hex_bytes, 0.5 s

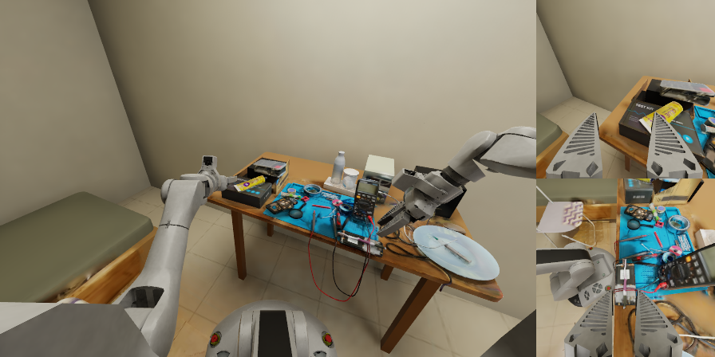R 389 472 493, -37 91 20, 48 0 88, 51. L -205 436 759, -1 42 91, 100 1 0, 119. Base. Camera 576, 0 50 87, 100 -1 0

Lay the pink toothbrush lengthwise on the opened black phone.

7D38166C37FB7F48087F580080080080080080001C800800800
